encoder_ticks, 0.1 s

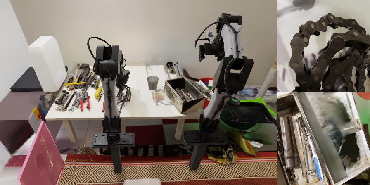R joints -14 78 99 -85 -5 -11, 275 -280 297, 45 -1 -89, -3 -100 0, 94. L joints -2 104 73 -51 4 17, 358 204 56, 14 -8 -99, -35 -94 3, 22. Camera -541 120 730, 78 -2 -62, -3 -100 0
1889,2935,3175,1083,1989,1919,94,2021,3227,2880,1468,2099,2246,22

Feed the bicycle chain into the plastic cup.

1889,2935,3175,1083,1989,1919,94,2056,3055,2868,1515,2192,2276,0
